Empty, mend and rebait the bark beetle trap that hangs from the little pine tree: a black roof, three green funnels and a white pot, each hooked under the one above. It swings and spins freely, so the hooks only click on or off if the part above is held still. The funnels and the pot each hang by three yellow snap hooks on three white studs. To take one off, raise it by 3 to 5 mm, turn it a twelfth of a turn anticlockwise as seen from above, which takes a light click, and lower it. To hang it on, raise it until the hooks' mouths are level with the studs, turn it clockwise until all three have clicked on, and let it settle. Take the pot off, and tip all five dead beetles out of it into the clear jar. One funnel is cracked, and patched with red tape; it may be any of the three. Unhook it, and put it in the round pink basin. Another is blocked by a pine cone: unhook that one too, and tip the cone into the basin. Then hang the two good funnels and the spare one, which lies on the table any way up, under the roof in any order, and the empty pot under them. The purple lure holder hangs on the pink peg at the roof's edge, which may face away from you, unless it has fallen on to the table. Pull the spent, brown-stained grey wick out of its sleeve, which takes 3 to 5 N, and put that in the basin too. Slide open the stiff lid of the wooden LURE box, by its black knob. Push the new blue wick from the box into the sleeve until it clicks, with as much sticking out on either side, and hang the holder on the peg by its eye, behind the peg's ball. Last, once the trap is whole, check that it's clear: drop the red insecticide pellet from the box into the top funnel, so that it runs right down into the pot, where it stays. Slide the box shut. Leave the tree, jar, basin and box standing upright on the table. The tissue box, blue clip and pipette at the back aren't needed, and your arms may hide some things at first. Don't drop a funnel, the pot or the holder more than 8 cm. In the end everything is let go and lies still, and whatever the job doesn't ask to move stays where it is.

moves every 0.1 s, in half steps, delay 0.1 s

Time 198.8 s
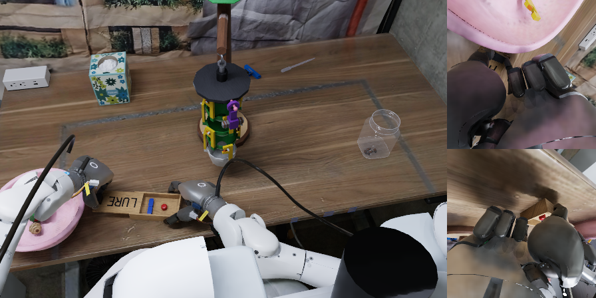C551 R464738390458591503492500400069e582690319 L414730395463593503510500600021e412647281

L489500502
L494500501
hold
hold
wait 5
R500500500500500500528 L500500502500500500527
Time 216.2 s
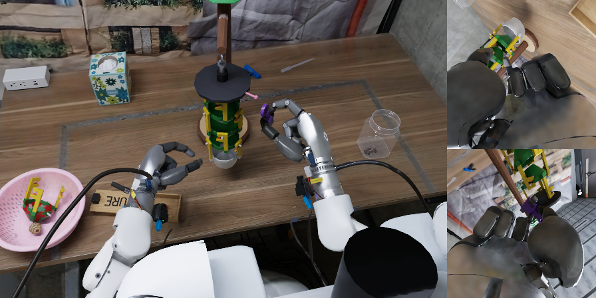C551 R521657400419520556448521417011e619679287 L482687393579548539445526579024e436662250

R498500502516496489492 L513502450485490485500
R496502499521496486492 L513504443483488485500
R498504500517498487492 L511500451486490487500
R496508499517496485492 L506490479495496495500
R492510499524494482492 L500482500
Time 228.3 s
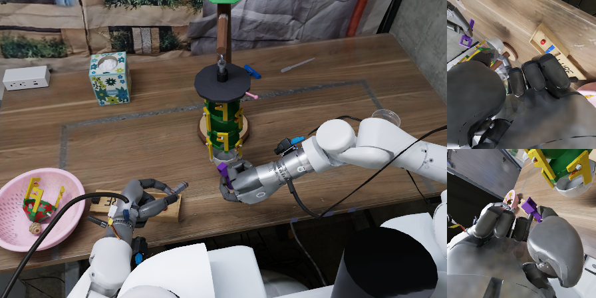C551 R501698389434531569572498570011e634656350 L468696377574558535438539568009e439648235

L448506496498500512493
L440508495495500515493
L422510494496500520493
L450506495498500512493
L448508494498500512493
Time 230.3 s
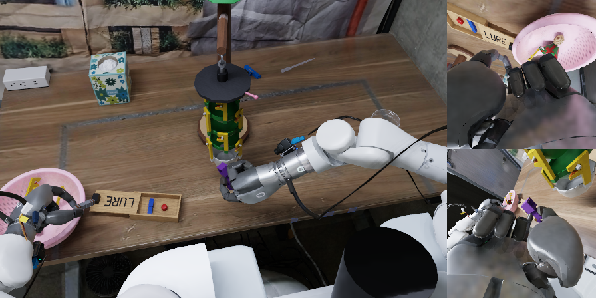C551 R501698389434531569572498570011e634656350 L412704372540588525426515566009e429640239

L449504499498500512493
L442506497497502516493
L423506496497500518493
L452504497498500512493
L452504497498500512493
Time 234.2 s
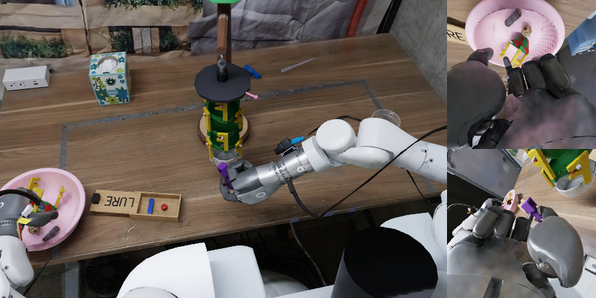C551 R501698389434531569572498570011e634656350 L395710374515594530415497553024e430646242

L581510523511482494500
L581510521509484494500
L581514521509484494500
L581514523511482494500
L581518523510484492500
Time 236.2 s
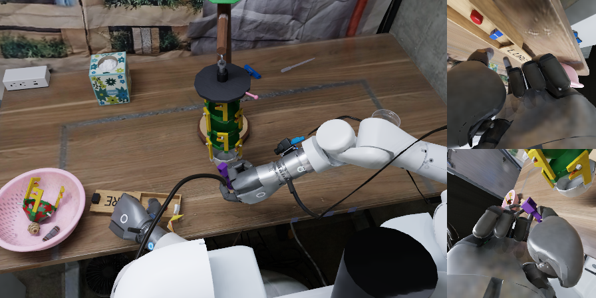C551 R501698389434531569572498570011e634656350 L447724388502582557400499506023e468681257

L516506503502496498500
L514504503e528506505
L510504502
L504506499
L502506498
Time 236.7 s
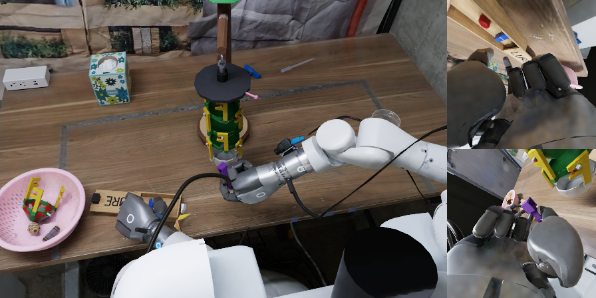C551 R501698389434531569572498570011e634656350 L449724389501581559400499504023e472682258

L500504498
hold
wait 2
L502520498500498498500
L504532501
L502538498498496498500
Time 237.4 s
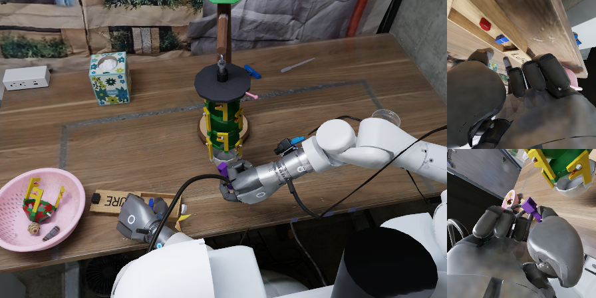C551 R501698389434531569572498570011e634656350 L450726389502581559400500504023e473682258

L498530498
L498522500
L498518500
L498516502
L498516502
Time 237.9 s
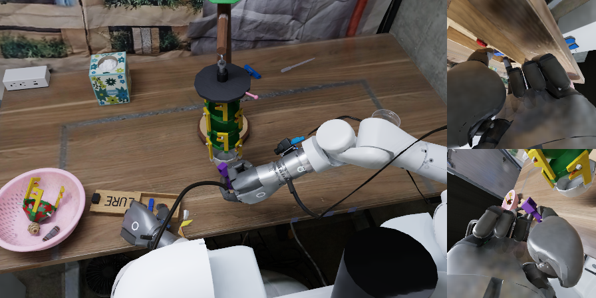C551 R501698389434531569572498570011e634656350 L450733389502581559400500502023e475683259

L496516501
L496512499
L496510499
L498508500
L498506500
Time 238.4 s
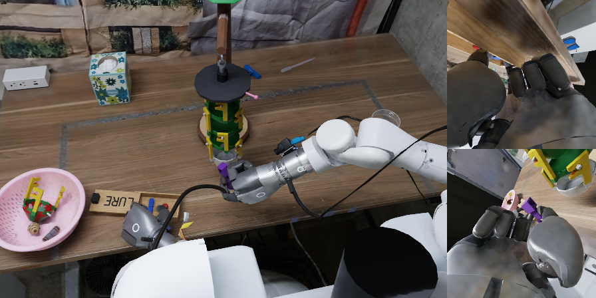C551 R501698389434531569572498570011e634656350 L450735389501581559400500502023e475683260

L498506498498500498478
L498506498498500498478
L498504498498500500493
L498504498498500500493
L498504498498498500493
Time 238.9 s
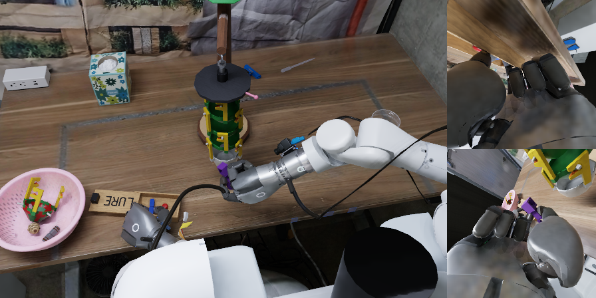C551 R501698389434531569572498570011e634656350 L450735389502581559400501502009e475683260

L498504498
L500504498
L500504498
L500504498
L500504498
L500504498
L500504498
L500504498
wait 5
L500478498
L500452498
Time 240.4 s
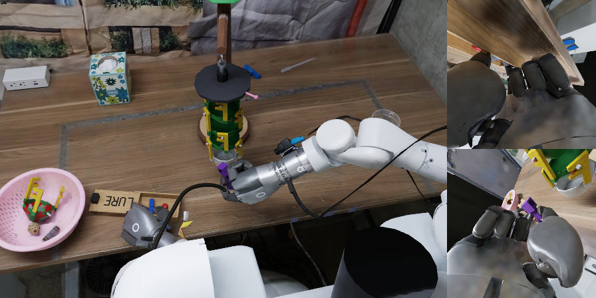C551 R501698389434531569572498570011e634656350 L450735389501581558400501501009e475683260

L508434499503506496493
L516426501505512493493
L530434493502522488493
L541438487503530482493
L544440484504534480493
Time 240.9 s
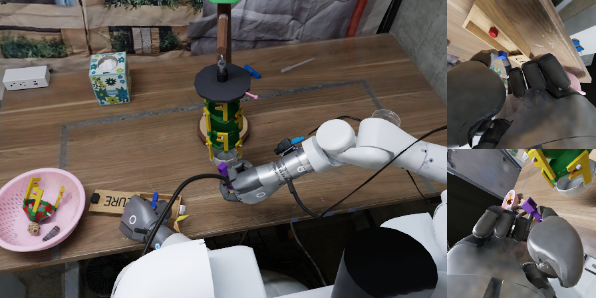C551 R501698389434531569572498570011e634656350 L455724388514582556401509512009e468680255

L540440481501534482493
L540438483501532482493
L539436485503532482493
L537438485503532482493
L535440484503532482493
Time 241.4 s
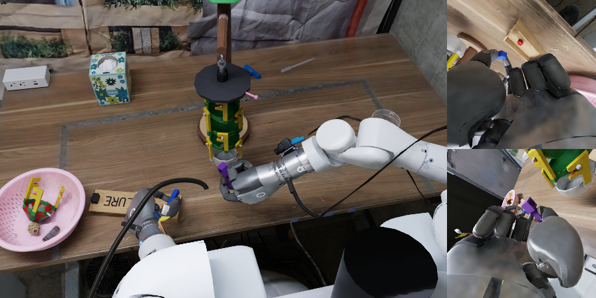C551 R501698389434531569572498570011e634656350 L468713383545576547413527540009e455670244

L535440484503532482493
L535440486503534482493
L535440486501534482493
L535440488503532484493
L535444496505528487493
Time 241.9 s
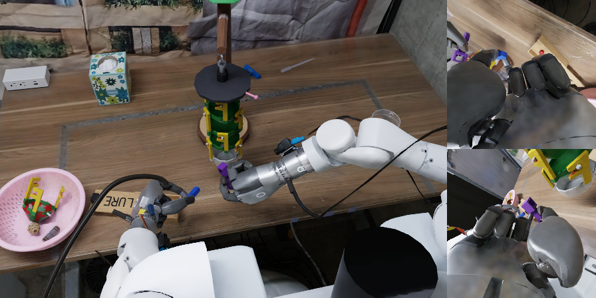C551 R501698389434531569572498570010e634656350 L479701378571565528435543563009e447662240

L538452503504524489493
L528466513503514494493
L517476519504504499493
L517482517
L520482514
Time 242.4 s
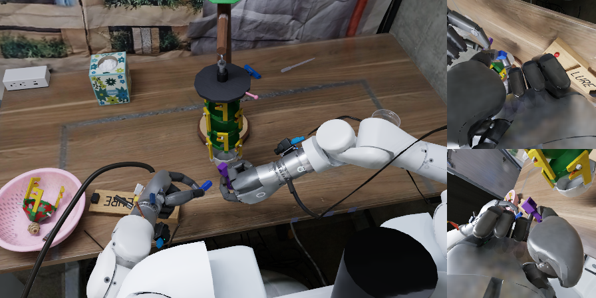C551 R501698389434531569572498570010e634656350 L486695379578559519447548570009e444662243

L518484513
L517484515
L516484513
L511484508
L507486505
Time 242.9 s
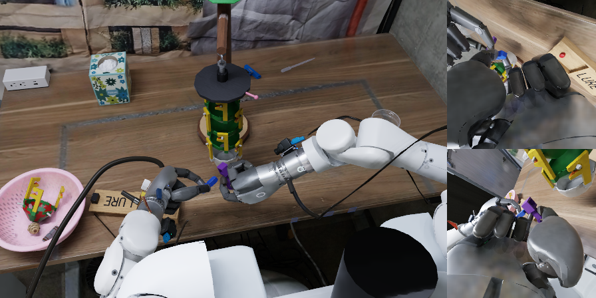C551 R501698389434531569572498570010e634656350 L489695381578559519447548570009e443665246

L503488505
L504488503
L504488503
L504488503
L504488503
L504488503
L504488503
L502492502
L502494502
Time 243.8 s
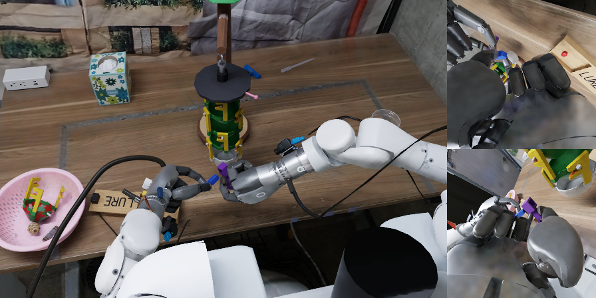C551 R501698389434531569572498570010e634656350 L489694382578559519447547571009e443665246

hold
hold
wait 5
L502498502501502504493
L503496505501504506493
L505494507501504506493
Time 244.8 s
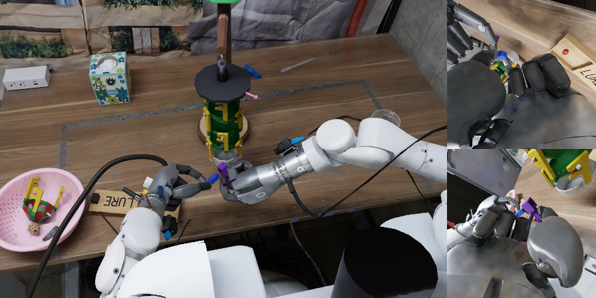C551 R501698389434531569572498570010e634656350 L489693382577560519447545571009e442665247

L506494509501504506493
L509496508
L511496508
L511498508
L510496510
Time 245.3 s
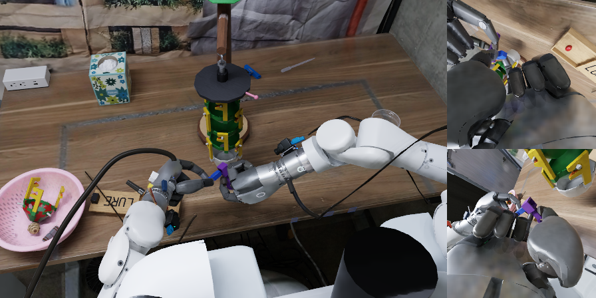C551 R501698389434531569572498570010e634656350 L491692384576563518447543573009e440666251

L512496510
L514496511
L510498510
L510498510
L512498510
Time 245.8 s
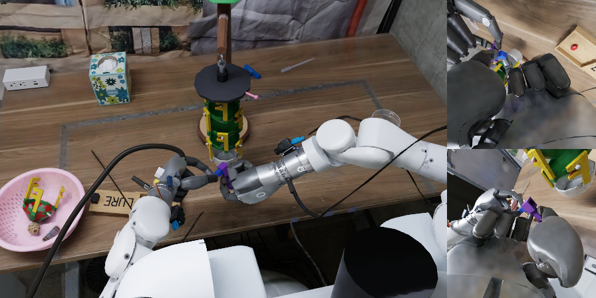C551 R501698389434531569572498570010e634656350 L493692386576563518447543573009e439668255

L512498510
L509498508
L504498503
hold
hold
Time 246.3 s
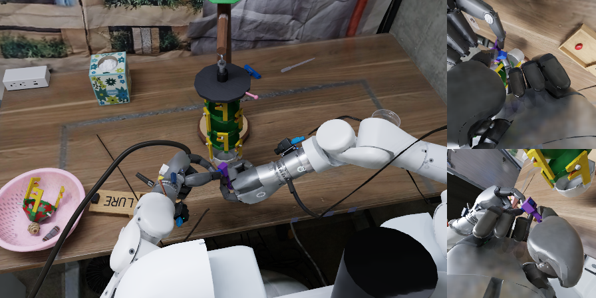C551 R501698389434531569572498570010e634656350 L495691388576563518447543573009e439670258

hold
L500500500500500500514
L500500500500500500514
L500500500500500500511
hold
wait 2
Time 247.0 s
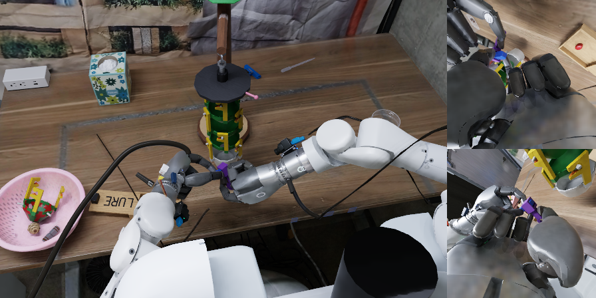C551 R501698389434531569572498570010e634656350 L495691388576563518447543573017e439670257

hold
L497502495
L494502491
L492504486
L493506484
L494504487
L495504493
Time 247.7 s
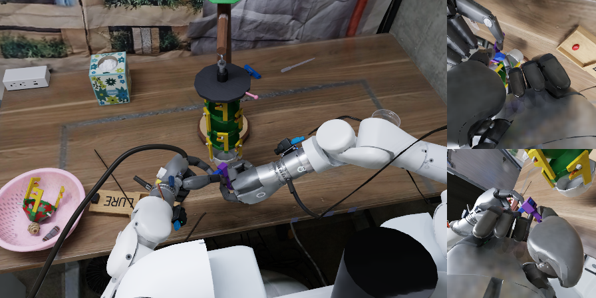C551 R501698389434531569572498570010e634656350 L494692386575563518447543573017e439668254

L498502498
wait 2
L501502496
L499504494
L499504494500500500481
L498502498500500500480
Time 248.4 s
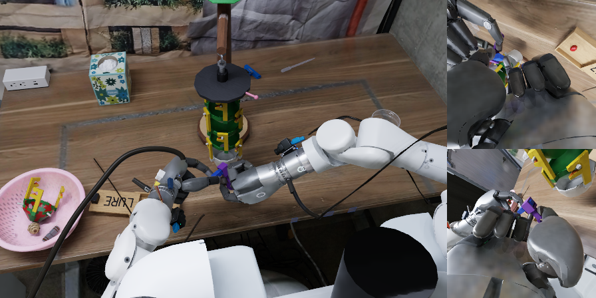C551 R501698389434531568572498570010e634656350 L493692385575563518447543573013e440667253

L500502498500500500493
L500502500500500500493
L500502498500500500493
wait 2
L504502503
L505502505
L507500505
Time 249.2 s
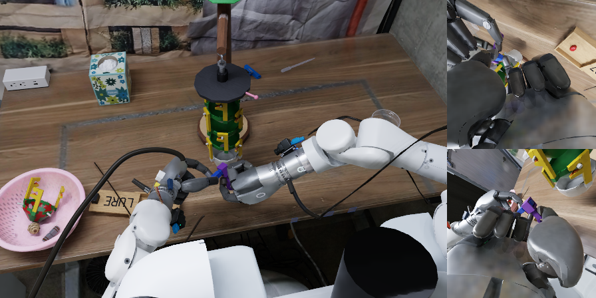C551 R501698389434531569572498570010e634656350 L493692385575563519446542573009e440667253

L509500506
L511500506
L511498506
L511498506
L511498506
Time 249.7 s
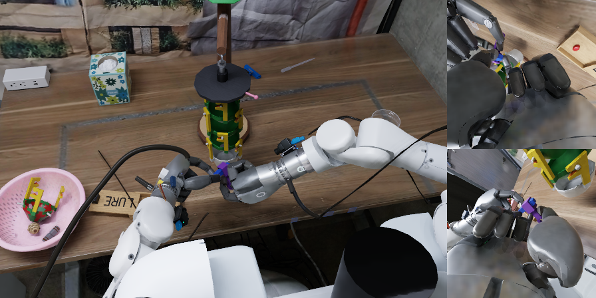C551 R501698389434531569572498570010e634656350 L495692387575563519446543573009e439669255

L507500503
L506500501
L504500499
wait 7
L502500500500500500517
L502500500500500500517
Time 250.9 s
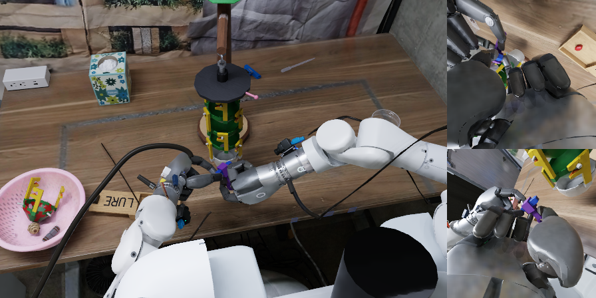C551 R501698389434531568572498570010e634656350 L496692387575563519446542573009e439669257

L500500500498500500512
hold
hold
hold
hold
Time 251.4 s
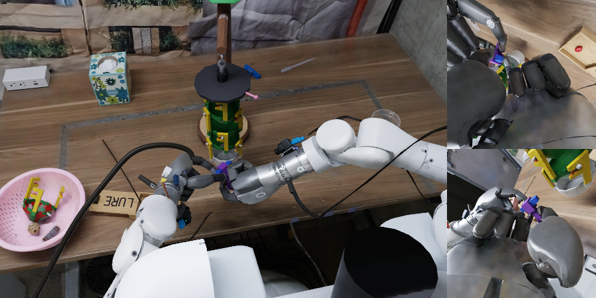C551 R501698389434531569572498570010e634656350 L496692387575563518447543573020e439669257

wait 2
L489492496
L479486490
L476486489
L485494493
L487496494
L489494492
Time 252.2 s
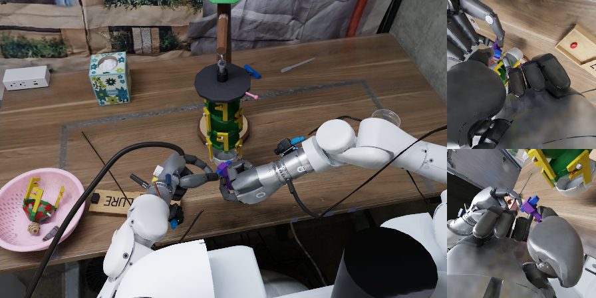C551 R501698389434531569572498570010e634656350 L492689386575563518447543573020e439668254

L487494494
L487494494
L487494494
L487494494
L493496497
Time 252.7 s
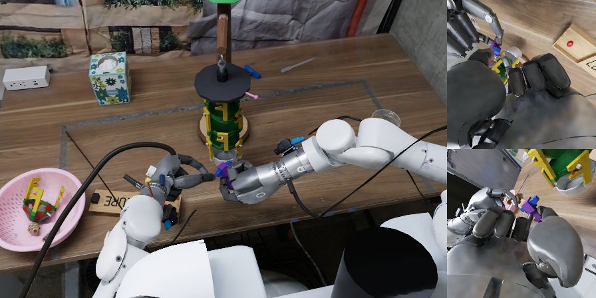C551 R501698389434531569572498570010e634656350 L490688384575563518447543573020e439666252

hold
hold
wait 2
L488492522514504499500
L477484545528506501500
L463488556532504502500
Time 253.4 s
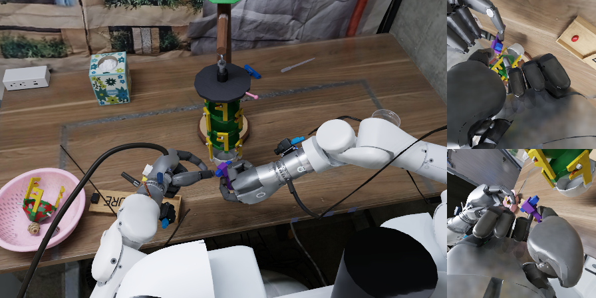C551 R501698389434531569572498570010e634656350 L489685387576561520449538577020e440666252

L463488558532506502500
L462484560532506502500
L462482562532506502500
R502488500492500509492 L466482563532506502500
R504476501483502517492 L468482563532506502500
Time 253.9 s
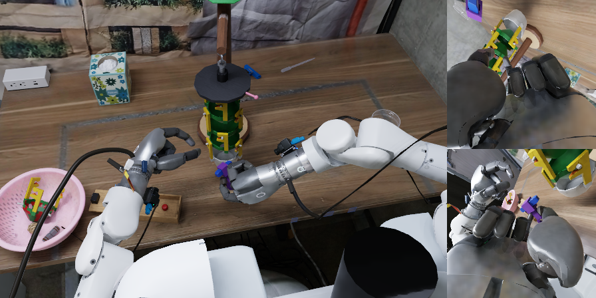C551 R501697389433531568571500570010e634656350 L481680400577555532454514588020e440670257

R509474506478504520492 L478490541520504502500
R511476508480506521492 L490498519508500501500
R511476508480506519492
R509476504478504518492
R509474506478504520492
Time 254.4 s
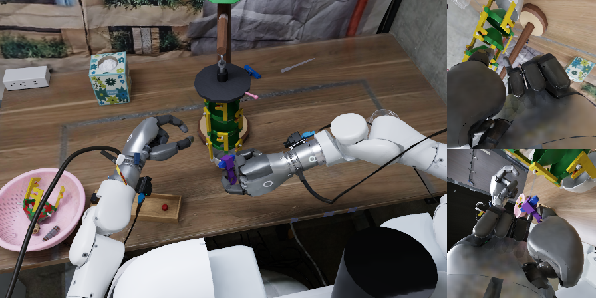C551 R502690389430531564571525566010e638655345 L478678407577551537455503589020e439673264

R511474506480504521492
R511476506480504519492
R509476504478504518492
R509476504478506520492
R509476504480506521492
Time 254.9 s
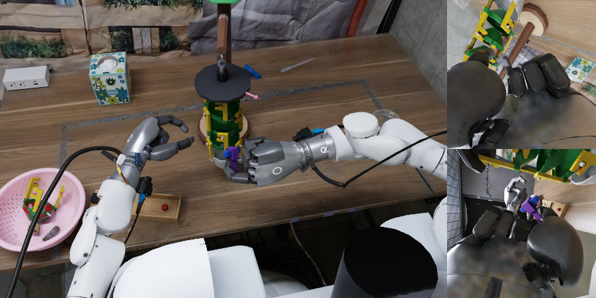C551 R504683389426530560566549557010e640655341 L478679407577551537455503589020e439673264

R509478504478504518492
R507476503478504518492
R507470505478504522492
R508466501473504525492
R511466504471506527492
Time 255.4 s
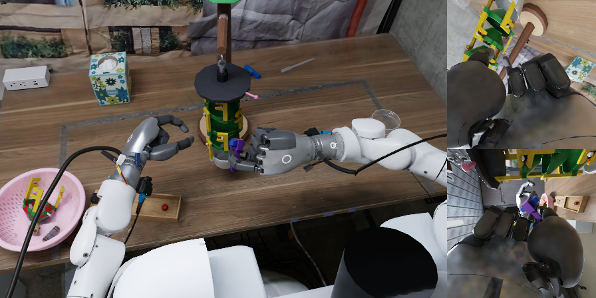C551 R506675389422527557556570543010e641657337 L478679407577551537455503589020e439673264

R511466504471506527492
R509470504473506527492
R510470502473506525492
R510472502473504523492e501508486
R508472501475504524492e499508486
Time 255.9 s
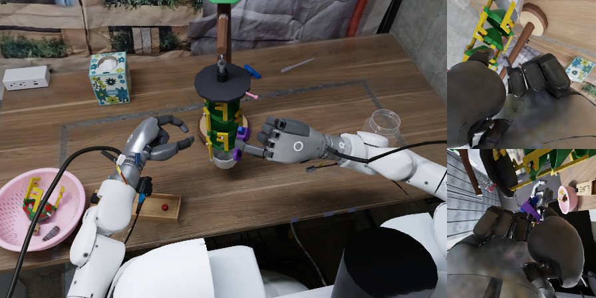C551 R508666390419522554539590521010e640661332 L478679407577551537455503589021e439673264

R508476501478504522492
R507478497476504522492
R508478499478504520492
R508478499478504520492
R508478499480504519492
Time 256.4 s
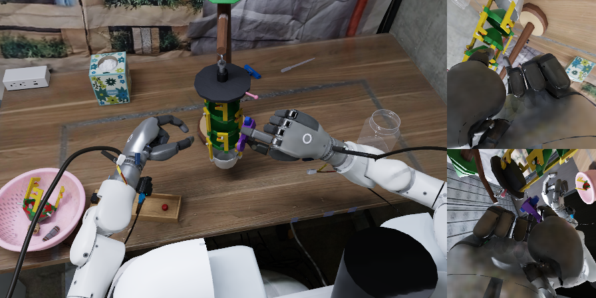C551 R510660390417517552521598501010e639664328 L478679407577551537455503589021e439673264

R506480499481504517492
R506480499483504517492
R506482499483504517492e488522467
R508486499483504515492e486522465
R508486499483504513492
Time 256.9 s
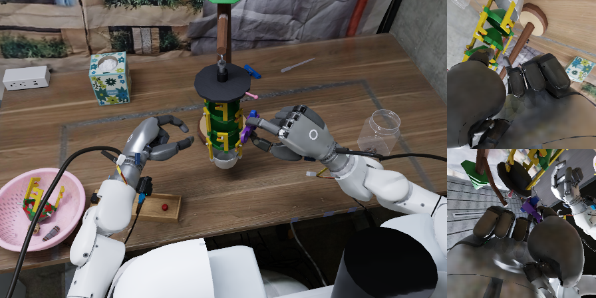C551 R512655390416513553506599485010e637667323 L478679407577551537455503589021e439673264

R508488499486504512492
R506488499488504512492
R508490501485506515492
R510490502481506517492
R512494500478504518492
